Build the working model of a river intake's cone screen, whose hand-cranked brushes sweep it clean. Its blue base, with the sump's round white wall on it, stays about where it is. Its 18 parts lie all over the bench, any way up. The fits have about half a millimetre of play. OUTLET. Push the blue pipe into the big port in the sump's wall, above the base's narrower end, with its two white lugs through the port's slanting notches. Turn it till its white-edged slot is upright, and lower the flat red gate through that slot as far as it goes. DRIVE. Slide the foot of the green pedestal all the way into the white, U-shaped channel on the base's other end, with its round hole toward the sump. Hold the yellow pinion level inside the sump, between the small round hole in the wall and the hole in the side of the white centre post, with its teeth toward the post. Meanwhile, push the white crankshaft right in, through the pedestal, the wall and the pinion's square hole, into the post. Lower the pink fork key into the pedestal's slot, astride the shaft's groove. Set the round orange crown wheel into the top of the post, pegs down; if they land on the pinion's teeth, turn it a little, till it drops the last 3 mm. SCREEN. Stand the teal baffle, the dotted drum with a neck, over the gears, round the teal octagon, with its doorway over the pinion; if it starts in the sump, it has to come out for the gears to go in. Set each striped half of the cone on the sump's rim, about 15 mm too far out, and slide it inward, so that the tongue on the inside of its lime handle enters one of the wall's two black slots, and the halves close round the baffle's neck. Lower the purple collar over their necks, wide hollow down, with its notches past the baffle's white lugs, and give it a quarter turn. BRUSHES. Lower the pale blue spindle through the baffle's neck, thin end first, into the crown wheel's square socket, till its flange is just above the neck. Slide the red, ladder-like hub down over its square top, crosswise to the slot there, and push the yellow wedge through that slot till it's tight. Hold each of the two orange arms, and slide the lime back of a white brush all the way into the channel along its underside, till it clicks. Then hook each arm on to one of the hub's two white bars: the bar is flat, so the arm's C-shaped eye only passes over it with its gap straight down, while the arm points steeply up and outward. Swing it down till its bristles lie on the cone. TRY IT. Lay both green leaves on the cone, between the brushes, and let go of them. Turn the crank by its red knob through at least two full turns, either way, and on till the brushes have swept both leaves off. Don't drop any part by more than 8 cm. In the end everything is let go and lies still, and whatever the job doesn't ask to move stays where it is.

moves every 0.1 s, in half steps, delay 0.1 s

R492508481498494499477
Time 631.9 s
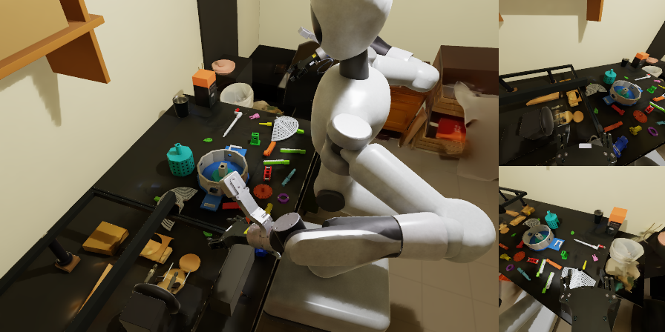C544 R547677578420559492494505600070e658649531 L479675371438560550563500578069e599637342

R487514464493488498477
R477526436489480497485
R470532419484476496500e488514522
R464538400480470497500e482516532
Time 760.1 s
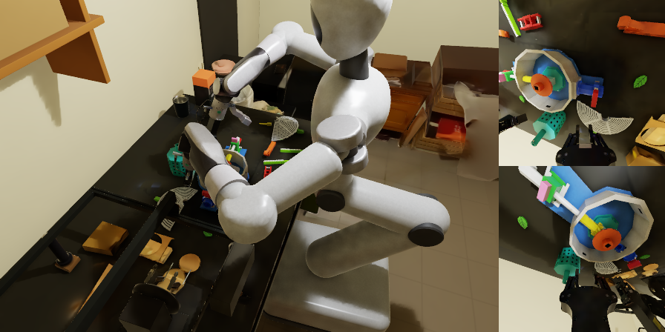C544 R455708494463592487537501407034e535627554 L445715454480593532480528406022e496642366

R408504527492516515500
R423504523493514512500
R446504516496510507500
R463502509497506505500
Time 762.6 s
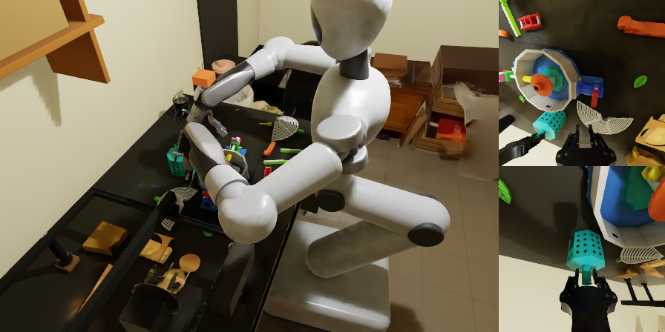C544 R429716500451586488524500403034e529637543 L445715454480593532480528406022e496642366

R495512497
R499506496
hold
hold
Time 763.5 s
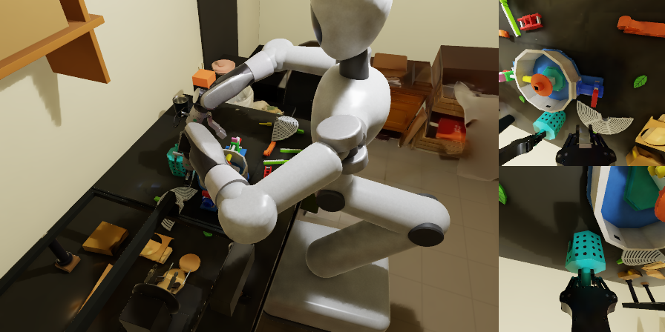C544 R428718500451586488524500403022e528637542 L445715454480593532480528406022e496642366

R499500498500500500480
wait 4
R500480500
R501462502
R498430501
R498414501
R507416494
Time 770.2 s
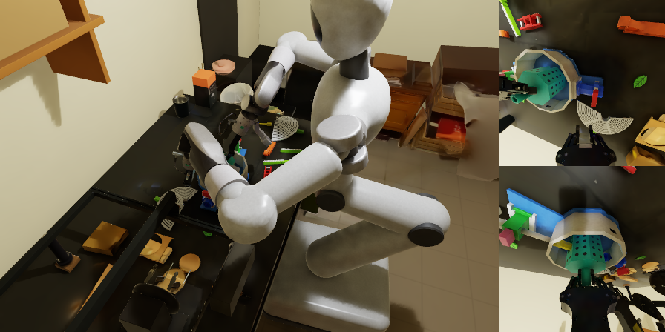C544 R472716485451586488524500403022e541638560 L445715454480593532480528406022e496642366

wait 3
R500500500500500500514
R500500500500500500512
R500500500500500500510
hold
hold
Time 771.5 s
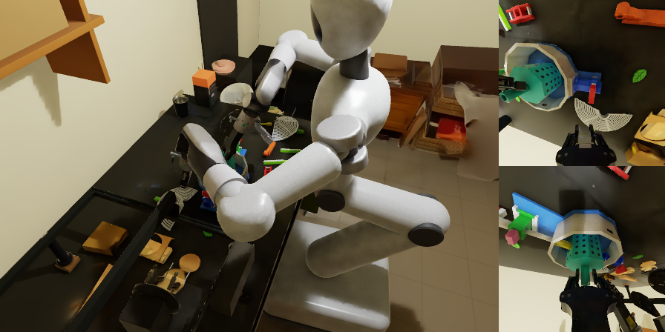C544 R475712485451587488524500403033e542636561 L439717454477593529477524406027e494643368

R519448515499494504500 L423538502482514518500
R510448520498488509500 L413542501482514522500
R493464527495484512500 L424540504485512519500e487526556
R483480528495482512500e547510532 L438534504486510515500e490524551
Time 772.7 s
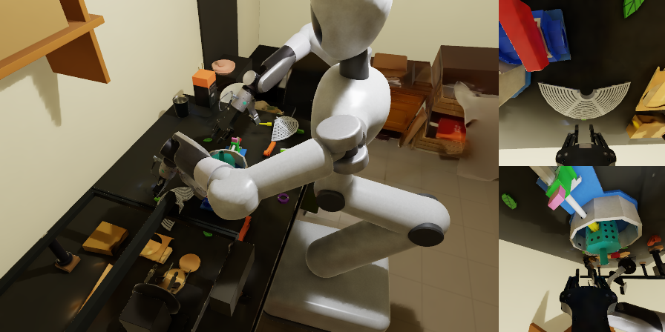C544 R467701498443570458561502421033e563634575 L414730453460590516461499408027e489648386

R463500544494474516500
R462504549494472516500
R457502552494470521500e493520496
R458504550494468521500e480528489
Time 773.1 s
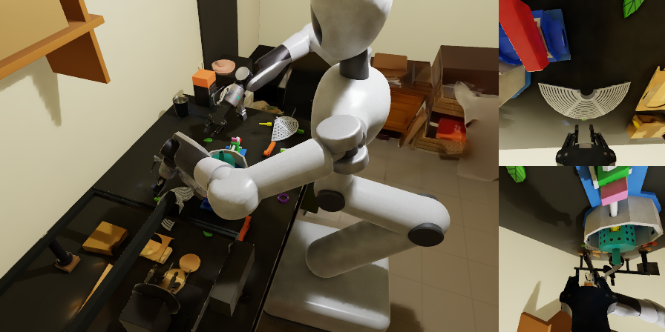C544 R460700506445560442576507436033e564634576 L414730454460590516461499408027e489648386

R463506542494474516500
R468506532496480514500
R479502521497486509500
R486502515497492505500
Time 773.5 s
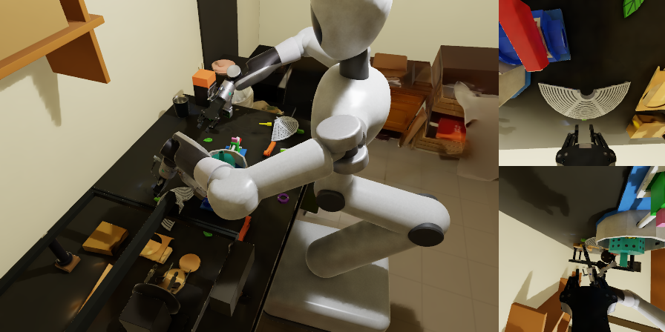C544 R453700513451551429586514451033e560638573 L414730454460590516461499408027e489648386

R492502507
R496502501
hold
hold
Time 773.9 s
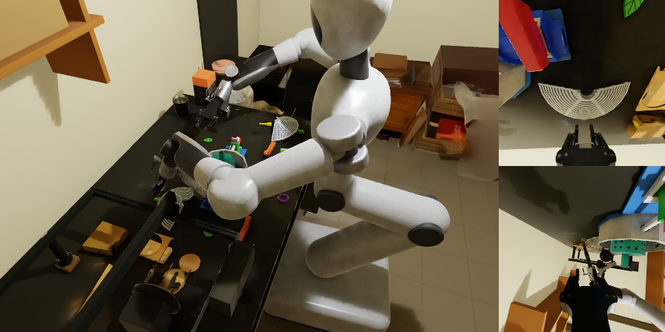C544 R452700515452549428587515453033e558639572 L414730454460590516461499408027e489648386

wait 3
L498508499
L494516500
L492520500
L494520500
L498512499
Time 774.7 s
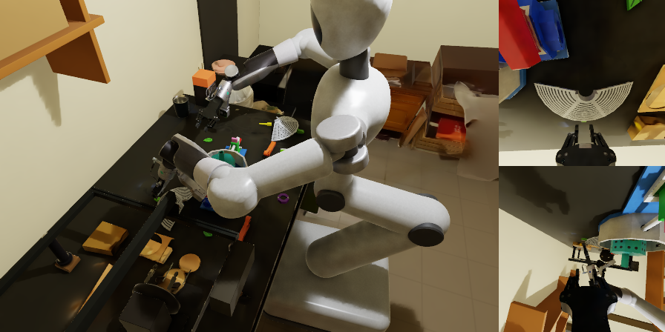C544 R452700515452549428587515453033e558640572 L412732454460590516461499408027e489648388

L496514499498498501500
L494518502
L495520504
L494520502
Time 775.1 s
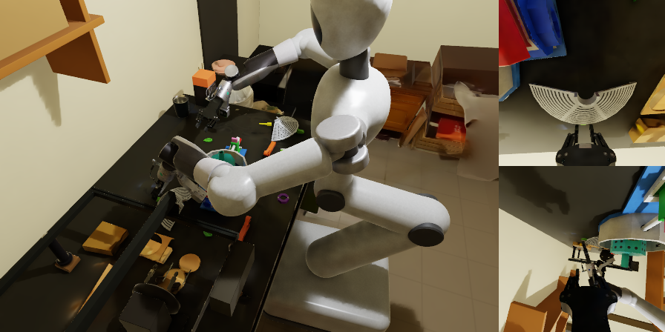C544 R452700515452549428587515453033e558640572 L411735454459590515461498408027e489649390

L494520502
L494522502
L494520502
L495520504
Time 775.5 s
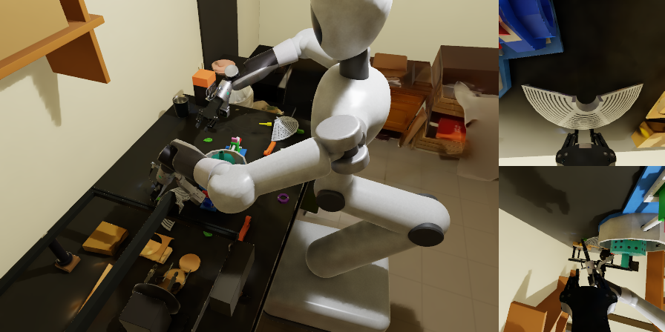C544 R452700515452549428587515453033e558640572 L409738454459590515461498408027e489651393

L497514503
L500506500
hold
hold
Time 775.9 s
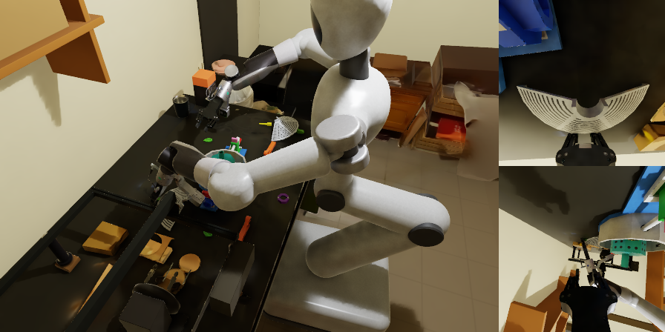C544 R452700515452549428587515453033e558640572 L409740455460590515461498408027e489652395

L501502498499500498472
L501502498499500498472
L500500500500500500484
L500500500500500500486
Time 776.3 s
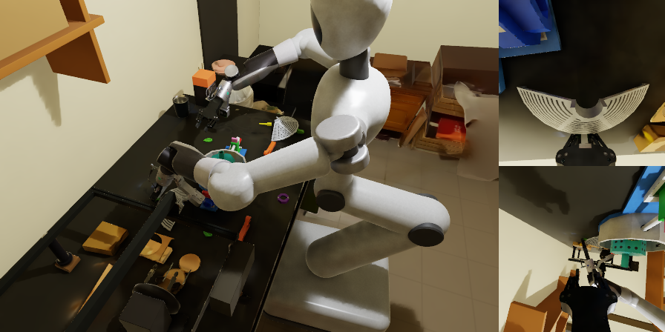C544 R452700515452549428587515453033e558640572 L409740454460590515461498408014e489651395

L500500500500500500486
L500500500500500500486
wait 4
L500486500
L500470500
L499440502
L499420502504498501490
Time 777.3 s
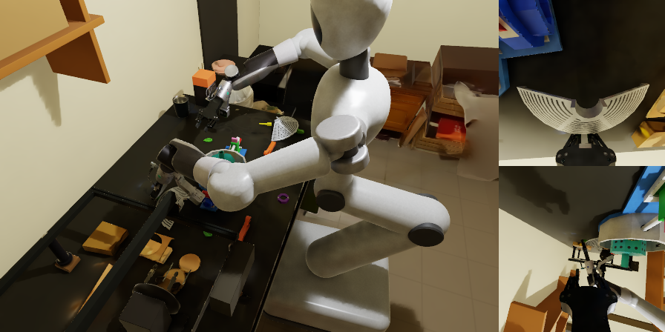C544 R452700515452549428587515453033e558640572 L409737454460591514461497408014e489650393

L508400506509492503490
L521390508514486504490
L530400516518486503490
L533414519518486503490
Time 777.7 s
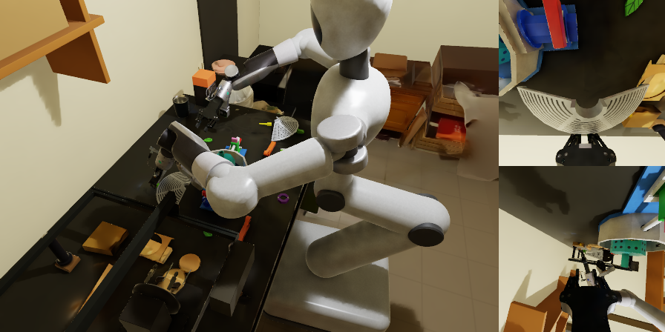C544 R452700515452549428587515453033e558640572 L412718455457589517468502405014e489645385

L540436536513488496490e505506488
L543450552510494491490e498506515
L553470580505500482490
L555478594500504479490
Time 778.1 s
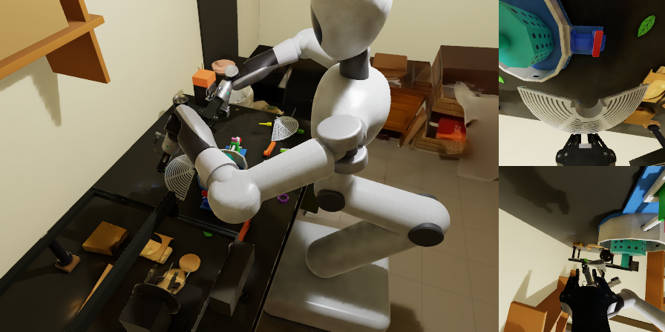C544 R452700515452549428587515453033e558640572 L421706462460590520476510404014e489644384

L555486607496506478490
L557500606493506477490
L551518595490506482490
L546532578486506489490e504480597
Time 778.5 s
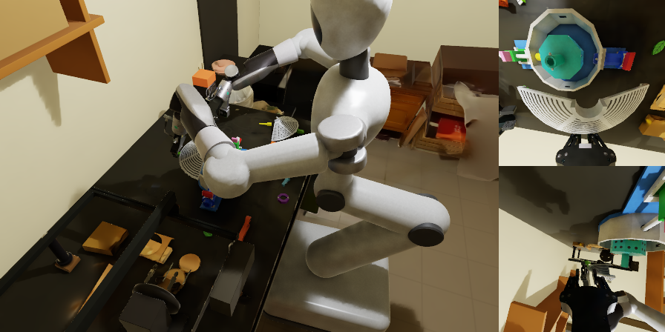C544 R452700515452549428587515453033e558640572 L432706482475595517474510404014e487643402

L540550559486504494490e509484585
L529558548485502498490
L522570531491502497490
L516574520495502497490
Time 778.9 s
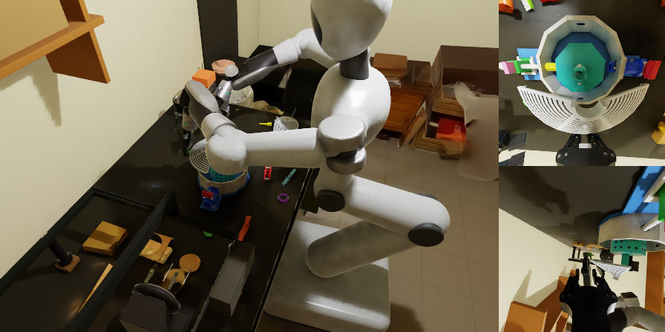C544 R452700515452549428587515453033e558640572 L438716493479598508473502404014e488642419

L507560502
L505544503
L501522502e502498508
L502508501e499492504
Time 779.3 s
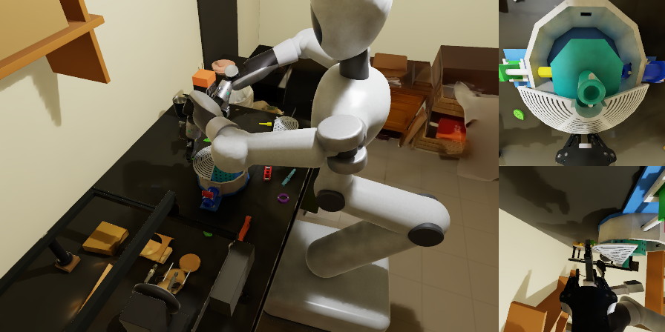C544 R452700515452549428587515453033e558640572 L440727494480598506472500404014e491646424

L501496502
L501498504
hold
hold
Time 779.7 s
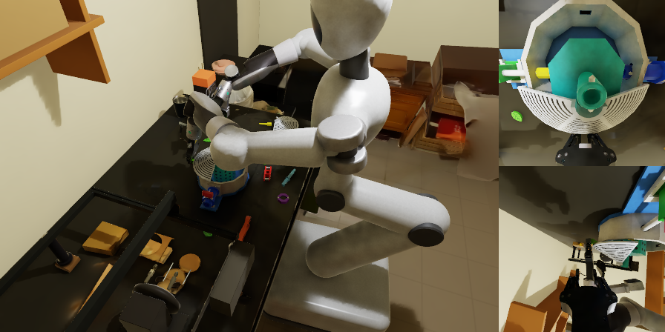C544 R452700515452549428587515453033e558640572 L439728494480598505472500404014e491645424

L503498503
L503498503
hold
hold
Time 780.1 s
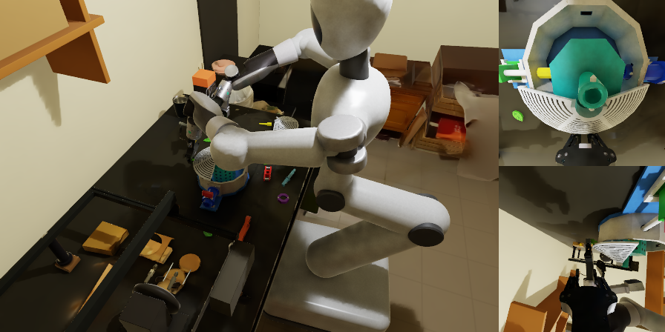C544 R452700515452549428587515453033e558640572 L440727494480598506472500404014e491645425

hold
L498502499
L496504499498502499490
L495506497
L496502499
L497504497
L497506497
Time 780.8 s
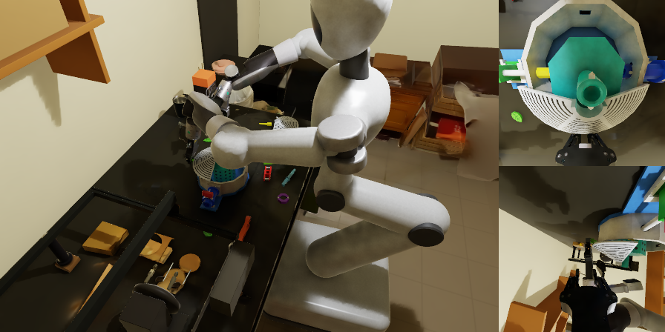C544 R452700515452549428587515453033e558640572 L439728494481598505472500404014e491645426

L499508496
L499510496
L499510498e502496506
L501506496e499494502
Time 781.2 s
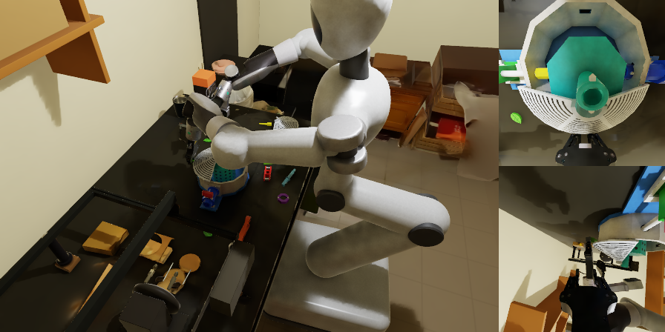C544 R452700515452549428587515453033e558640572 L440729494481598505471500404014e492645426

L503500495
L505500494
L503502495
L503502495
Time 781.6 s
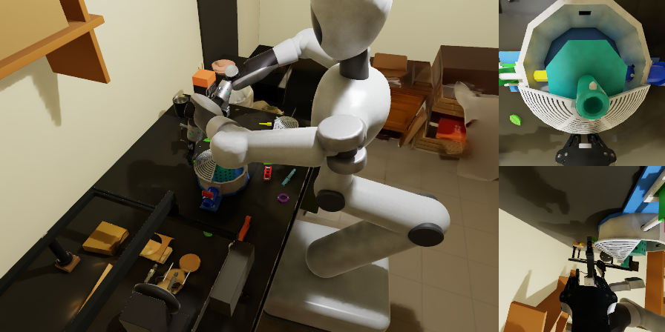C544 R452700515452549428587515453033e558640572 L441730494481598505471499404014e491644425

L505502494
L505502494
L507502494
L511502495
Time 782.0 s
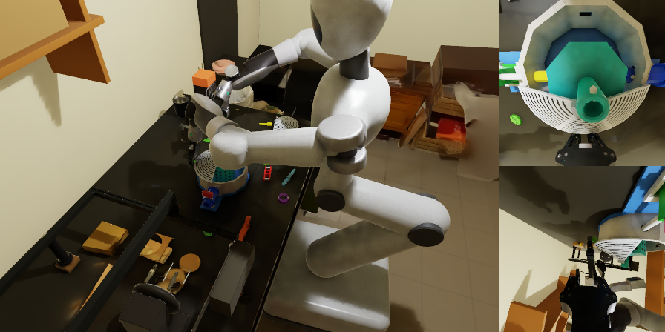C544 R452700515452549428587515453033e558640572 L441730494480598505472500404014e491645424

L500500500500500500490
L500500500
hold
hold
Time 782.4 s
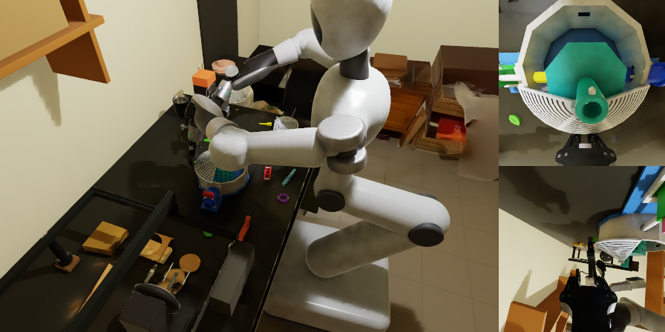C544 R452700515452549428587515453033e558640572 L441730493480598505472499404014e490645423

hold
hold
L498500501
L496502499500498500490
L496502499
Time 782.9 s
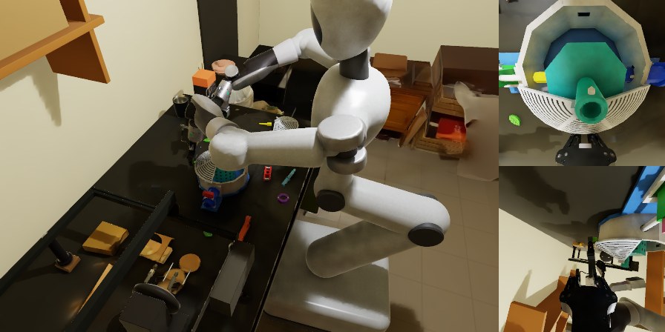C544 R452700515452549428587515453033e558640572 L441730493480598505472500404014e490645423

hold
hold
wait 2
L501502498
L505502496
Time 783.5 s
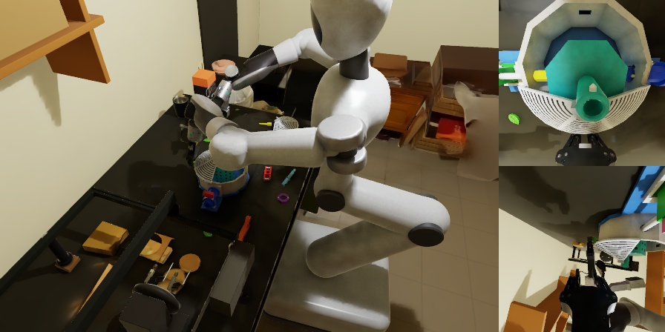C544 R452700515452549428587515453033e558640572 L441730493480598505473500404014e490645423

L507502496
L507502496
L509502495
L509502495
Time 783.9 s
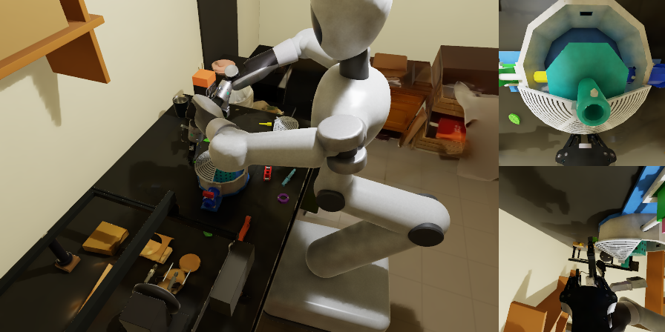C544 R452700515452549428587515453033e558640572 L441730493479598506474500404014e490645422

L512502497
L512502497e498488501
L514502498499502496490e496486501
L510500499
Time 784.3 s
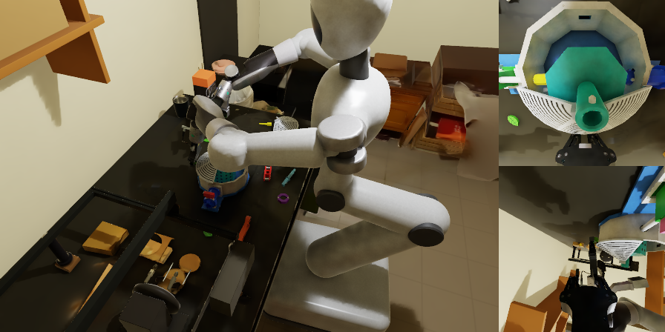C544 R452700515452549428587515453033e558640572 L442730492480598505474500403014e490644421

L510500499
L508500500
L508500500
L508500500
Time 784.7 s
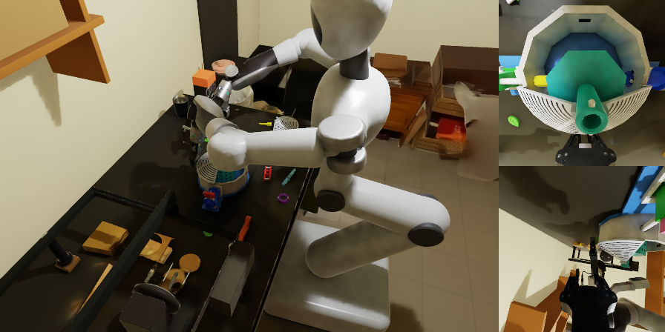C544 R452700515452549428587515453033e558640572 L443730492480598505474500403014e489643421

L508500500
L500500500500500500490
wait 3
L502500499500500500514
L502500499500500500511
L500500500500500500509
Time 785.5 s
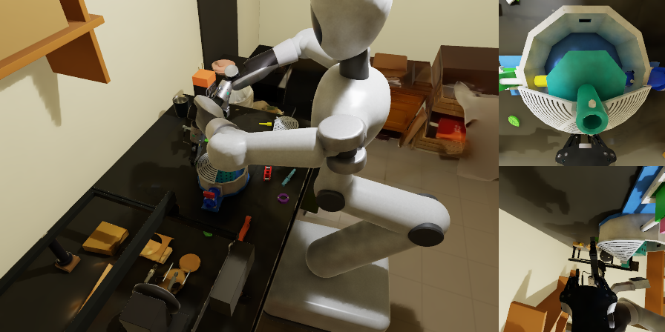C544 R452700515452549428587515453033e558640572 L443730492480598505474500403019e489643421

hold
hold
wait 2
R514504506503504495496 L504486499
R531508512503510489500 L506474498
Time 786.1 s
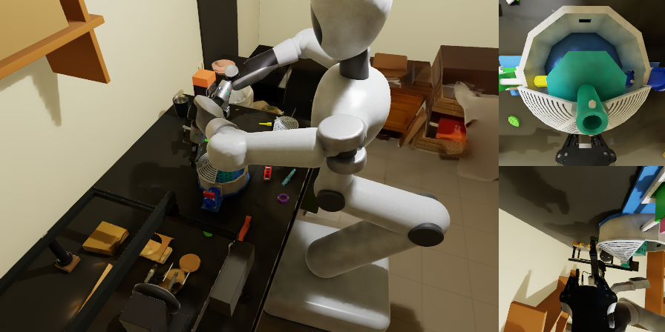C544 R452700515452550428587515452032e559639573 L443730492480598505474500403024e489643420

R557514525506520479500 L504458499
R577520534507526473500 L506450498
R595522541507530469500 L509440495502504501500
R605526544511534466500 L514434490504506501500e487448462
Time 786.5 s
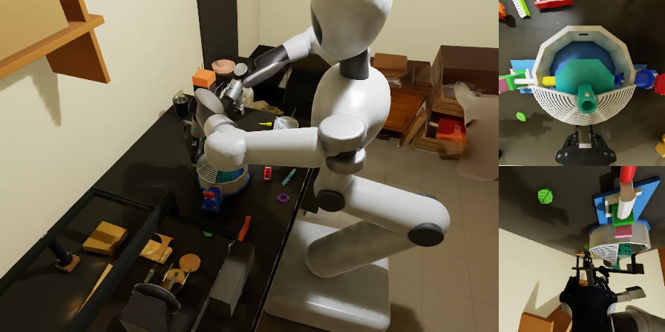C544 R462704519451559436581505442029e568636577 L445723491480598505474499403024e488640418

R611524544510534464500 L512452478510514499500e486452439
R613524544510536464500 L507472467515524500500
R609524545510536464500 L510488449519532501500
R611526542508536464500e574502503 L514488442525538499500
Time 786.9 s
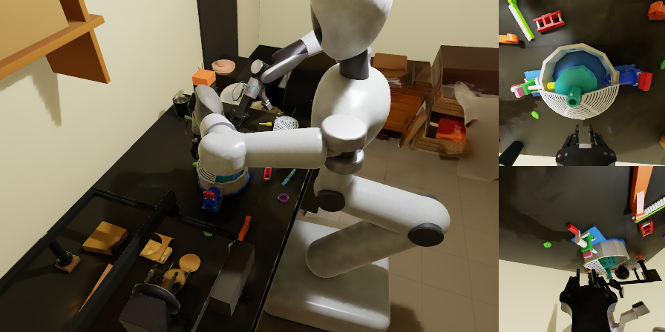C544 R487711529456579457559489420029e587633581 L449714487483597517460509409024e485632403

R609526543510536464500e568504498 L515488439524538497500
R613530542510536462500 L514492442522534498500
R610528540508534464500 L514496454516526499500
R606526540508534464500 L510496464512520499500
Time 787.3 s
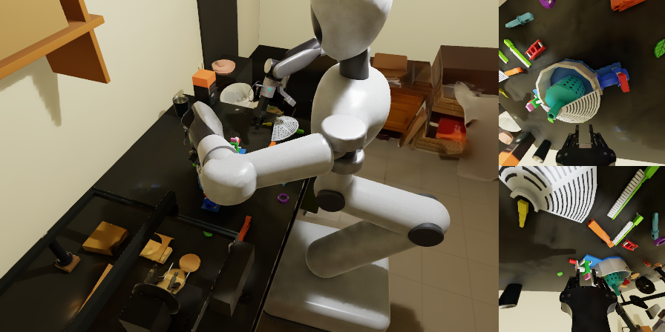C544 R510717539471592473532483407029e600632581 L453712476492593537438524426024e487633383

R599526537509532466500 L506496479508514500500
R596526534509530468500 L501498483504508501500
R594524535507530469500 L502500493
R592524535507528469500 L499500496
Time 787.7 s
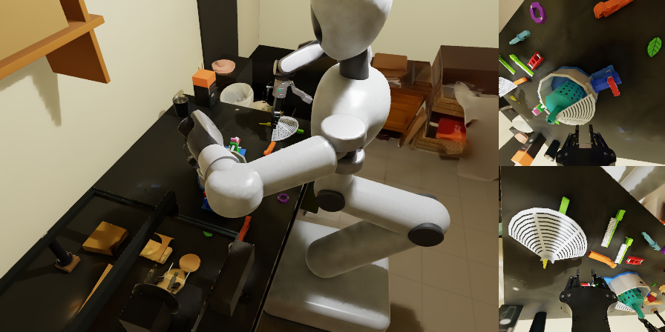C544 R530722546489598484504485401029e607631580 L455711472496591542431528433024e490633376

R596526536509530468500
R603528536509532466500
R595524532507530469500
R583522534508528471500
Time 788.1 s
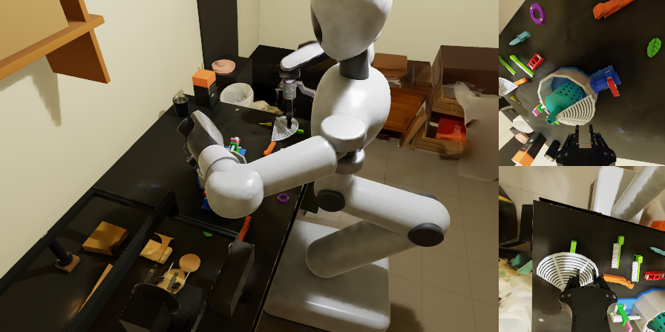C544 R550727554510599491480493402029e612630579 L455711472497591542431529433024e490633376

R561518524506520479500 Le499486502
R542514517504514486500 Le499484502
R523506508502508491500
R509502503
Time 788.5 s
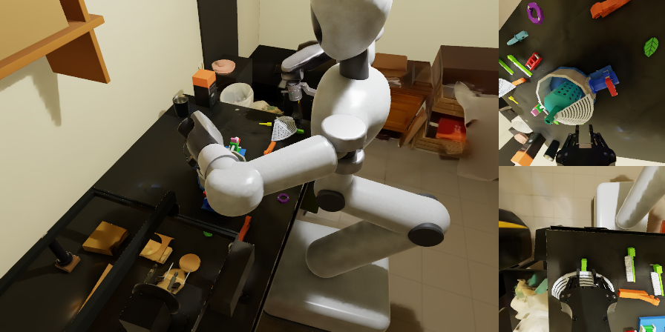C544 R561730558522597493467500406029e614630578 L454711472496591542431528433024e490632376

hold
hold
hold
hold
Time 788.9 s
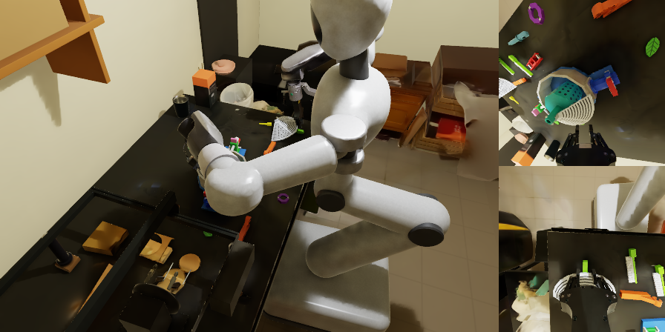C544 R562730558523597493467501406029e614630578 L454711472496591542431528433024e489632376

hold
hold
R504508499
R506514498
R506516498
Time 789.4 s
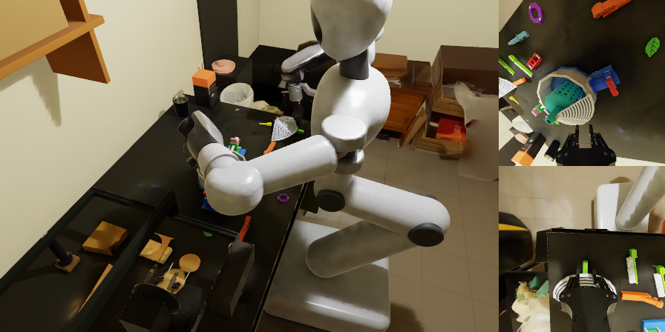C544 R562731558523597492466501406029e614630578 L454711472496591542431528433024e489632376

R506516498499502498500
R505518496
R505518496
R505518496
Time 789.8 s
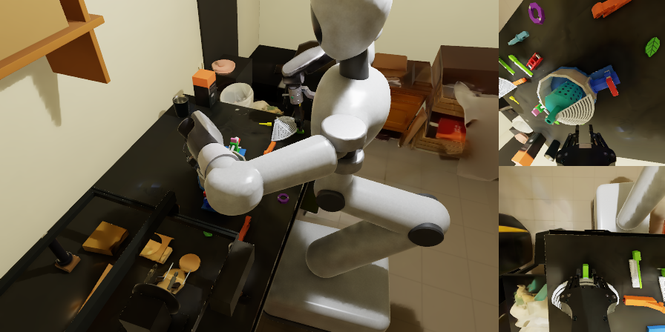C544 R563734558523597492465501406029e613630579 L454711472496591542431528433024e489632376

R506518498
R506518498
R506518498
R503518497
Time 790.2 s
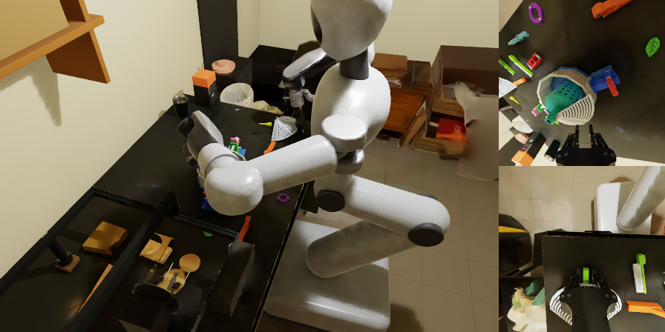C544 R564738558524597492465501406029e612631579 L454711472496591542431528433024e489632376

R503518497
R504510499
hold
hold
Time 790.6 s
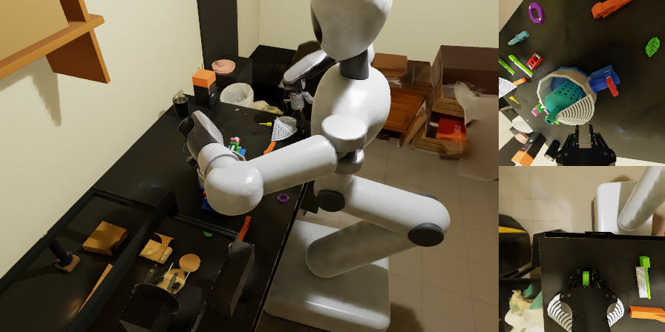C544 R565741557524597492465501406029e611631579 L454711472496591542431528433024e489632376

hold
R500500500500500500471
R500500500500500500471
R500500500500500500484
